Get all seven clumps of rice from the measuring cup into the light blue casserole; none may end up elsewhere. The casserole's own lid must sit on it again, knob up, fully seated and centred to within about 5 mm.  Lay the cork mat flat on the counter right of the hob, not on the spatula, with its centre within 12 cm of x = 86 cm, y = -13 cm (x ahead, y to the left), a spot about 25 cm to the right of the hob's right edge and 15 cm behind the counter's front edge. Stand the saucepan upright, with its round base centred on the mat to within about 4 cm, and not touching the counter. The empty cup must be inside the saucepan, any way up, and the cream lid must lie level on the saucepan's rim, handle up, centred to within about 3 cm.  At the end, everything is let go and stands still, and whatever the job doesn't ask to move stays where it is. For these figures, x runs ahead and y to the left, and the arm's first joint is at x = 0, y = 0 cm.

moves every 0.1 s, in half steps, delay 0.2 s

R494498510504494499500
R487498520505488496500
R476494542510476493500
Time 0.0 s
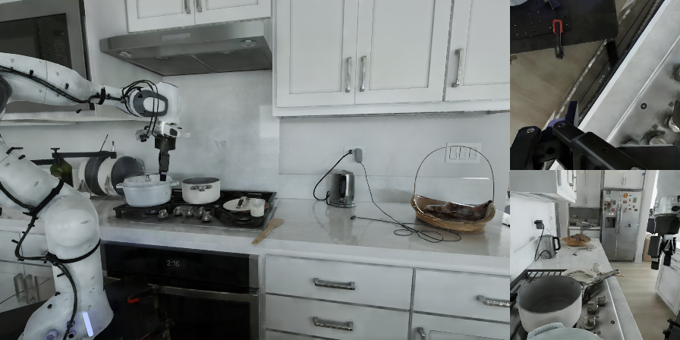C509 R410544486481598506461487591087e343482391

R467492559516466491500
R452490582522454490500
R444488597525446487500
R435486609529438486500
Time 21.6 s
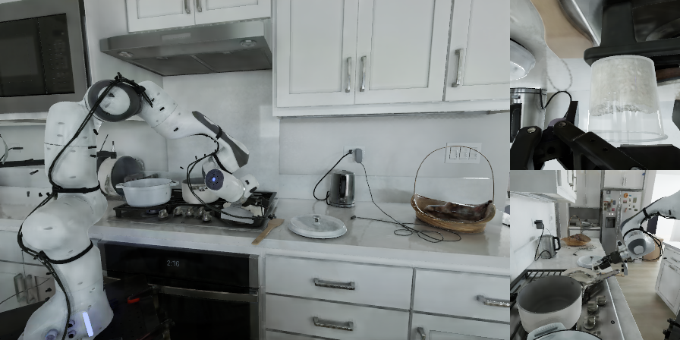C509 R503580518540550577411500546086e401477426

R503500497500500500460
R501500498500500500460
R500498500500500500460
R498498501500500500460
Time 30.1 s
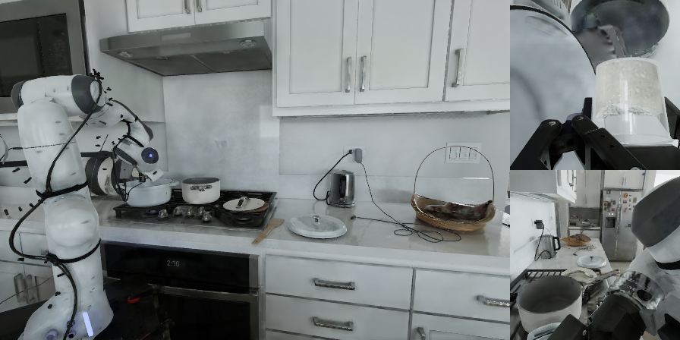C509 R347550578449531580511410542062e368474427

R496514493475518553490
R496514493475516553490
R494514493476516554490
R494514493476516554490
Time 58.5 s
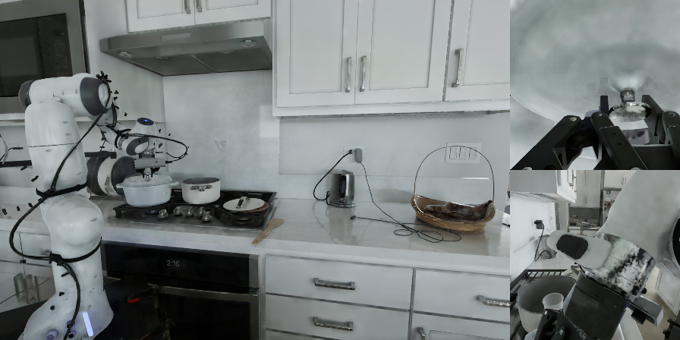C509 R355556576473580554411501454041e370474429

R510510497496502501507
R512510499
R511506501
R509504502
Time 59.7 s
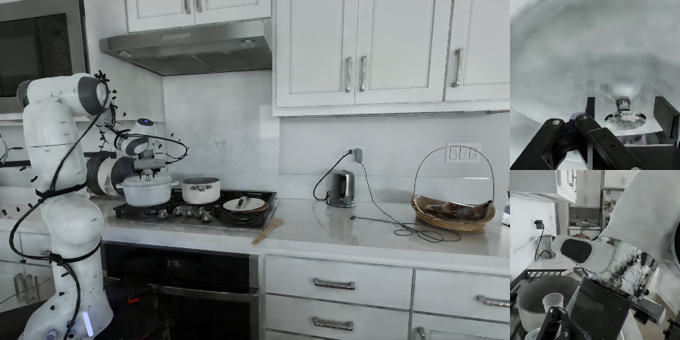C509 R356556574472581552411499454057e368473426

R603418438495516497500
R642438436493524496500
R670468438488530495500
R685492441482534497500
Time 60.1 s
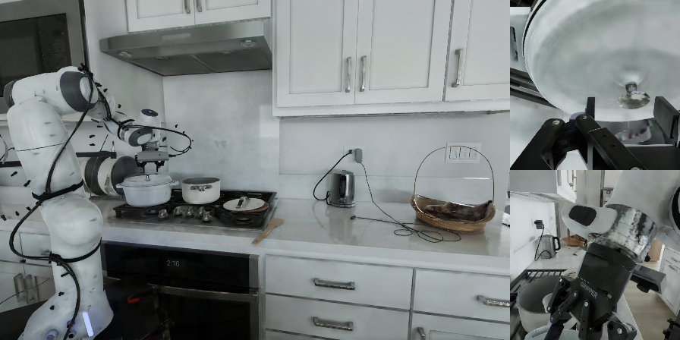C509 R368545568475582551409498459057e365473421

R690506443480536495500
R689508448480538495500
R686504453481538497500
R682500460481536497500
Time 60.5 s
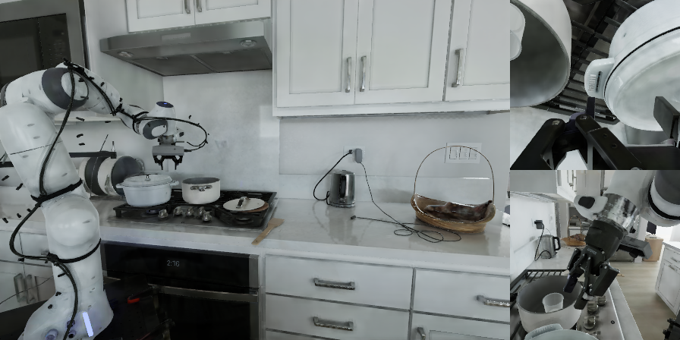C509 R398545560485587547403496477057e365473419

R684500466481536499500
R685502472482536501500
R686504475482534501500
R689504477482534501500
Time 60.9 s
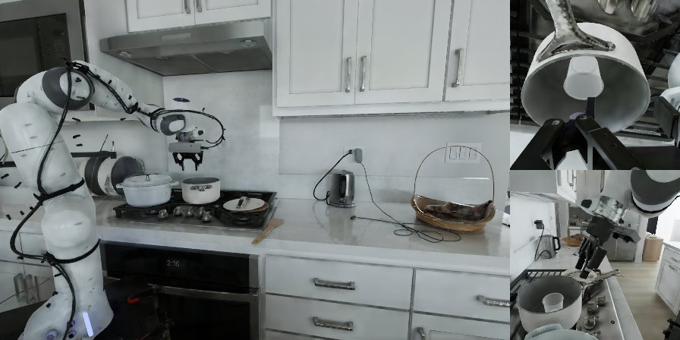C509 R430545550497592539400497500057e372473422

R687506479484534500500
R688506481484534502500
R677528486486530502500
R667548489486526502500
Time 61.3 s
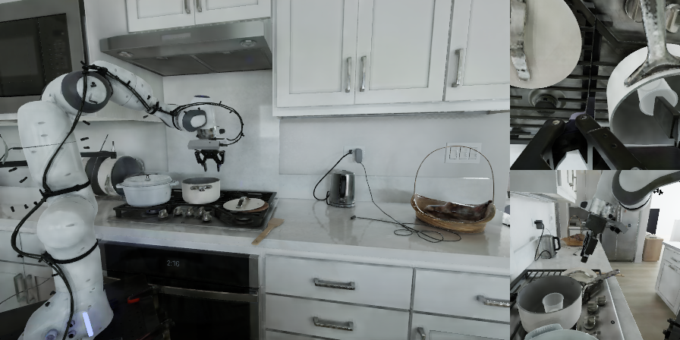C509 R455545544504595530401499517057e382474426

R636578498490518503500
R609598503493512504500
R572592511497506503500
R550576517
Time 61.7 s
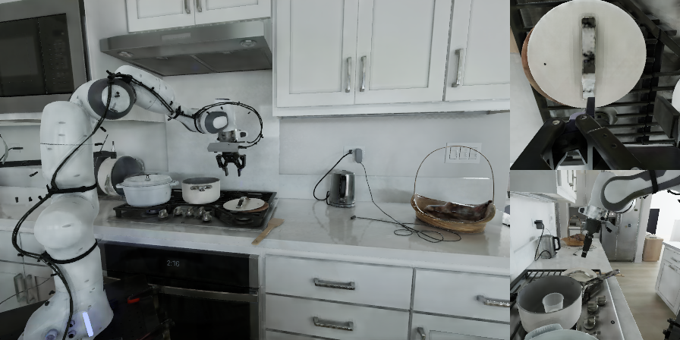C509 R477554538506597523404500529057e395477431

R529546521
R516520520
R510506520503500495500
R507500519505500495500
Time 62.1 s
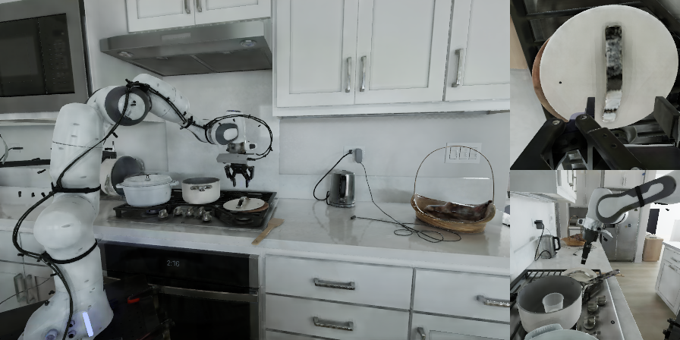C509 R483564538505598522405498530057e402479433

R505502517503498495500
R505504517
R502506514
R501506512
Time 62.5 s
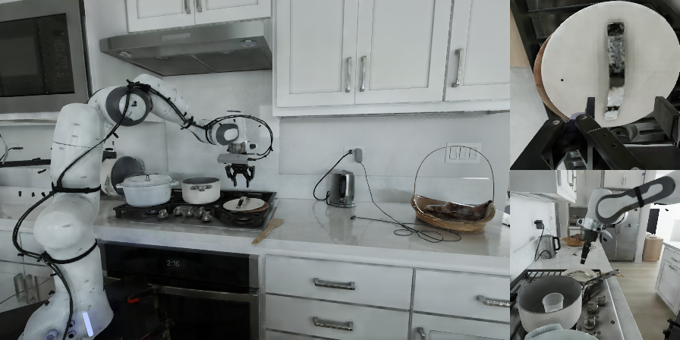C509 R484563539506597522405499530057e403480434

R500504508
R501502504
hold
hold
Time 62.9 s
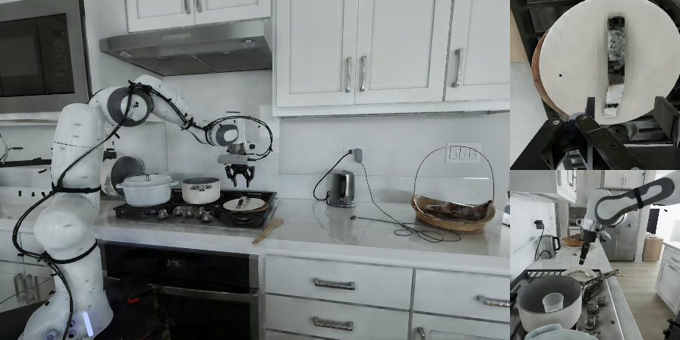C509 R483564540507597523404500529057e403480434

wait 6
R501520502501502498500
R501538504501502496500
R502558508500502494493
R500574508500502492493
R500572508500502494494
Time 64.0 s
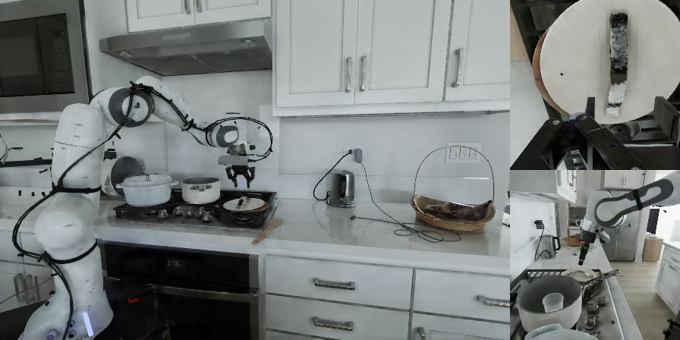C509 R484567541508597523405501530054e404481435

R500566506
R499554504
R501544502
R500528500
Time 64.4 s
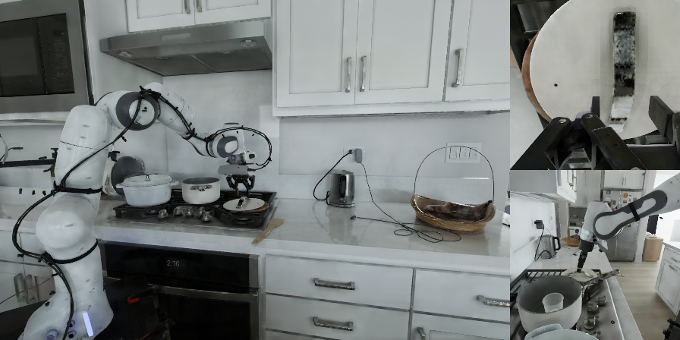C509 R485578544511597523405503531048e407483437

R499514496
R498506494
R498500494
R496500495
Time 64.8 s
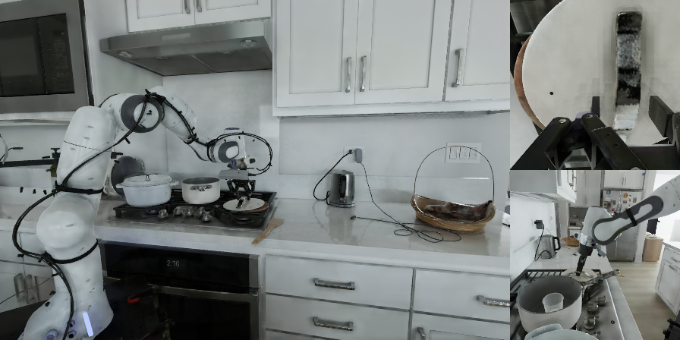C509 R485580544511597523405503531048e409484438

R496500495
R496500493
R496500493
R496498493499500498460
R496496493499500498460
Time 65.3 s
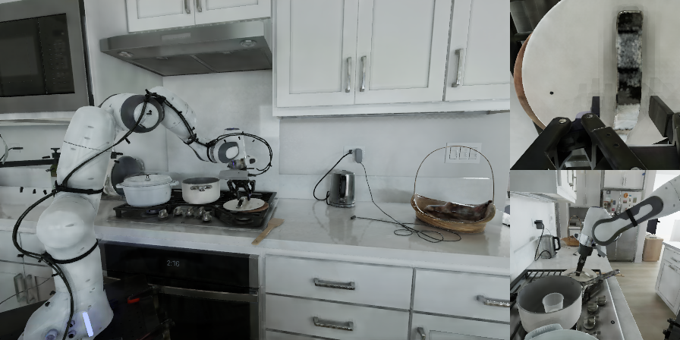C509 R485581544511597523405503531047e408484438

R496496493499500498460
R498494494499500498465
R499496496500500500474
R499498498500500500479
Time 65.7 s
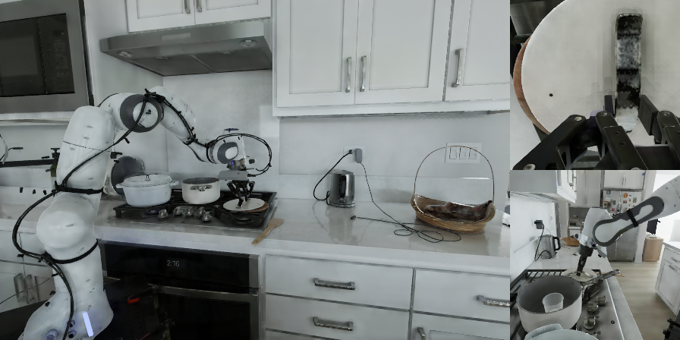C509 R485581544512597523405504531022e408483438

R500498500500500500479
R500498500500500500479
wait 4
R502482499
R500466500
R500444500
R500426500
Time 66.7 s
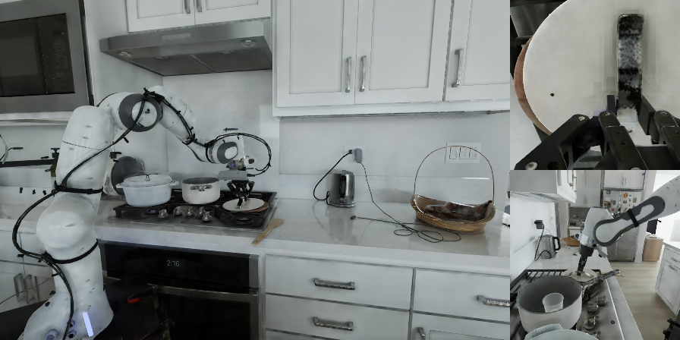C509 R485580543512596523405505531022e407482437

R499424502
R500428506
R498450509
R499468511
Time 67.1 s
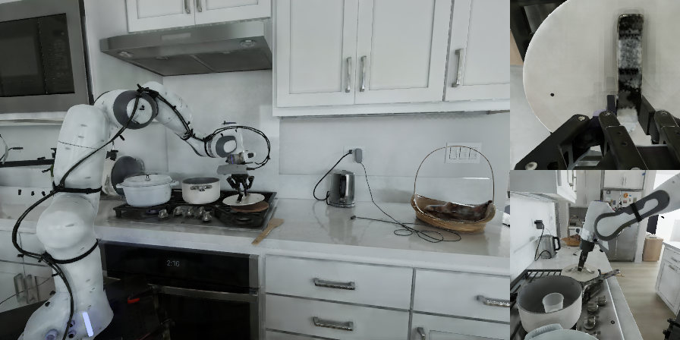C509 R485572542514596522405507531022e405481436

R497482513504498505490
R497488513504498505490
R497488513504498505490
R499488513504498505490
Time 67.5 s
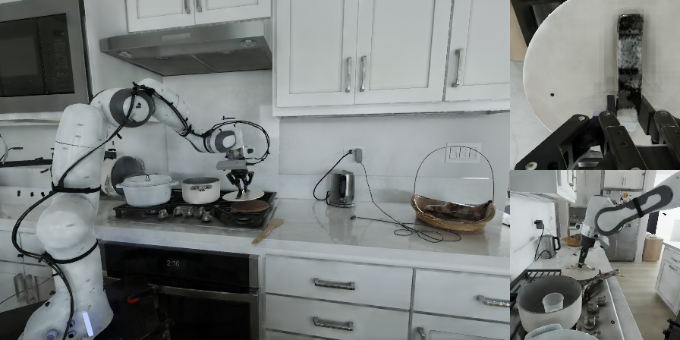C509 R485569542514596522405507532022e403480435

R499490513
R501492510
R500496508
R502502506
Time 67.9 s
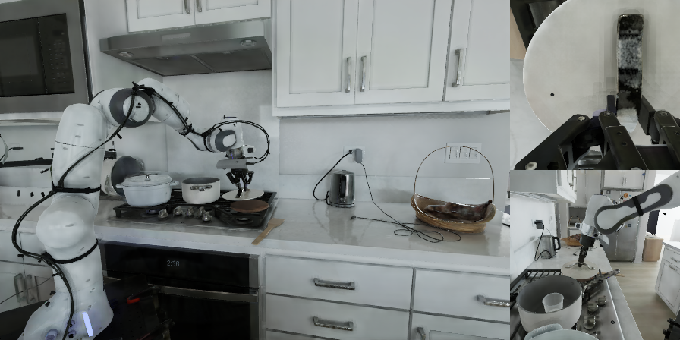C509 R485568543513596523405505532022e403480435

R502504506
R503506503
R505506503
R504504501
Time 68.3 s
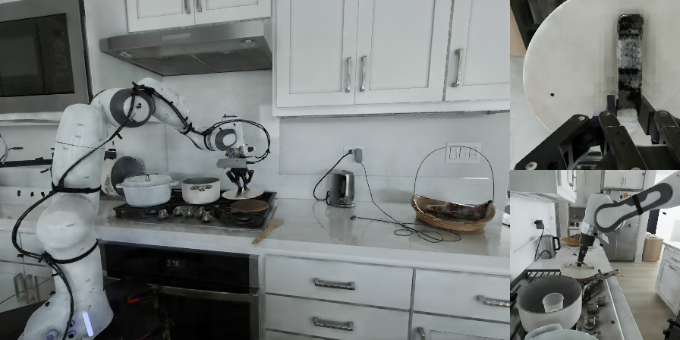C509 R484568543512596524405504531022e404481436

hold
hold
hold
hold
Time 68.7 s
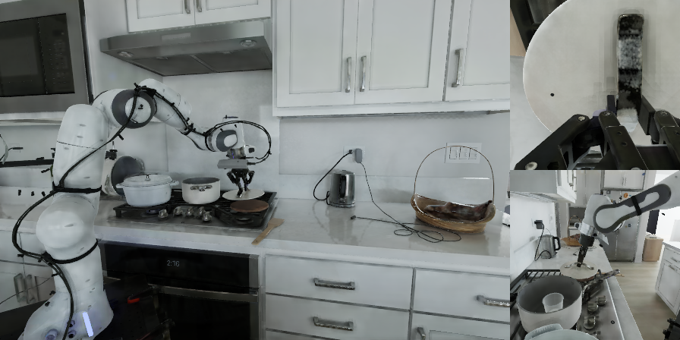C509 R485568543512596524405504531022e404481436

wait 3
R498480499
R496460501
R488420503
R481388505
R442380522498500501490
R409386540499498502490
